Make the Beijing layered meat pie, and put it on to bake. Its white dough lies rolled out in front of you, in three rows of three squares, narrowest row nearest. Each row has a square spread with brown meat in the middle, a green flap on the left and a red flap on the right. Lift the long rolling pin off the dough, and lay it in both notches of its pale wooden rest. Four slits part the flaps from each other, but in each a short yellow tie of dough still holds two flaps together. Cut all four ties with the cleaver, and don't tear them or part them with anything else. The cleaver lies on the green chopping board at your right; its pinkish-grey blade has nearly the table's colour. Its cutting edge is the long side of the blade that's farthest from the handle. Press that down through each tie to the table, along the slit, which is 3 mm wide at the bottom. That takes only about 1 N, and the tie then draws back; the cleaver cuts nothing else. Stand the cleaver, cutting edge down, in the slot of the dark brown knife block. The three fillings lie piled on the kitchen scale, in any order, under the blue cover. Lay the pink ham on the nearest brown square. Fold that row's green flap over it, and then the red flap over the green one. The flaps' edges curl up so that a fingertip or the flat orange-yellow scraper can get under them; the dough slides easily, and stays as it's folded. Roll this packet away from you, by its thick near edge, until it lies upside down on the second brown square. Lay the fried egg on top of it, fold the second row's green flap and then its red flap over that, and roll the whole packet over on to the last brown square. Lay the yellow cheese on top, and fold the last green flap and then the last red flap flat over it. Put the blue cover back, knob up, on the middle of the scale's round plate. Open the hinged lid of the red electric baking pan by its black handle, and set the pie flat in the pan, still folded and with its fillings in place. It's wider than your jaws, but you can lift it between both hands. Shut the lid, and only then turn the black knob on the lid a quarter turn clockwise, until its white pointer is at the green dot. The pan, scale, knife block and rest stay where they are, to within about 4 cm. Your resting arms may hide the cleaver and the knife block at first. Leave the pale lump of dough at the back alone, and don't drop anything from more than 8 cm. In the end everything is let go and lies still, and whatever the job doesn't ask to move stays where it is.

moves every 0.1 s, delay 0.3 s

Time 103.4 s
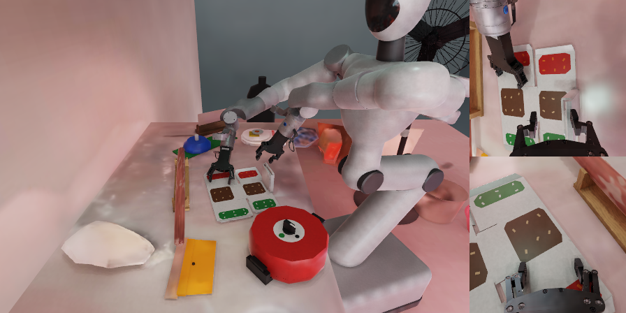C530 R484662474482561423402499522070e556600573 L525637474457588520589538525049e585546396

R506514506503500498500 L490513498
R506514506503500498500 L482508496
R506514506503500498500 L482503495
R506514506503500498500 L485501496
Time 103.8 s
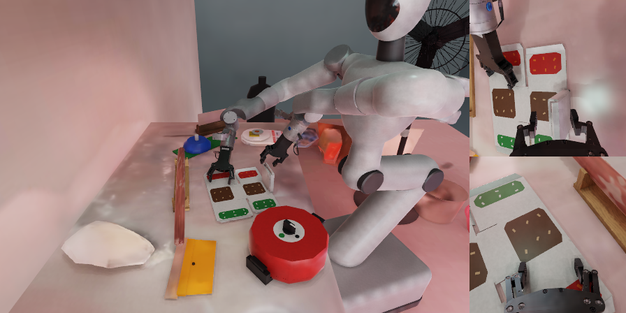C530 R484662474482561423402499522070e556600573 L529641475457588520589538525049e584549395

R506514506503500498500 L479502495
R506514506503500498500 L473504493
R506514506503500498500 L472509492
R506514506503500498500 L473513492
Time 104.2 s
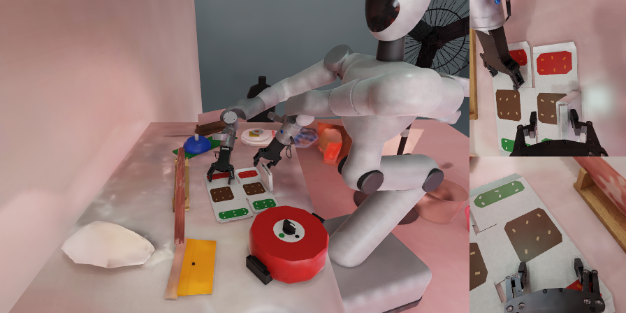C530 R484662474482561423402499522070e556600573 L522643473457588520589538525049e583549397

R506514506503500498500 L478518493e493516506
R506514506503500498500 L481521494e493519505
R506514506503500498500 L487522498
R506514506503500498500 L491521499
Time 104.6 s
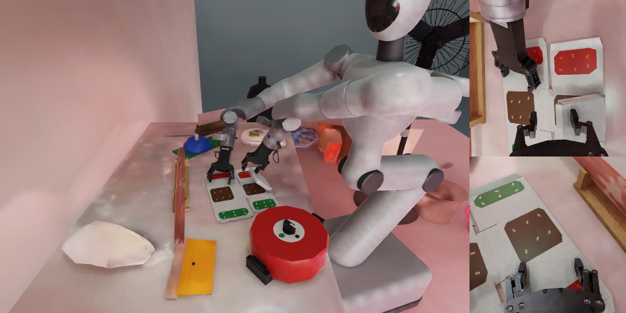C530 R484662474482561423402499522070e556600573 L511647470457588520589539524049e580551400

R506514506503500498500 L496516499
R506514506503500498500 L500510500
R506514506503500498500 L501505501
R506514506503500498500 L501502501
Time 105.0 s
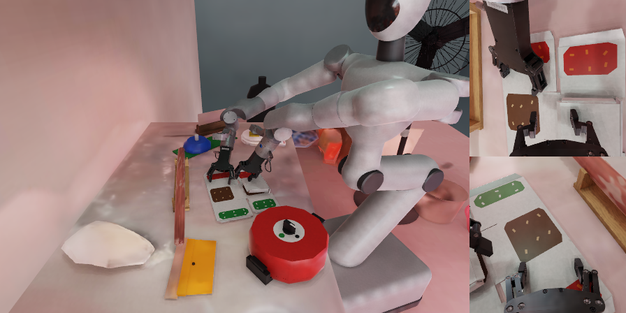C530 R484662474482561423402499522070e556600573 L505654468457588520589538525049e578557402

R502499501503500498500 L502489501
R498483496503500498500 L503476501
R498484496 L499480501e504494494
R497490497 L498492500e502502496
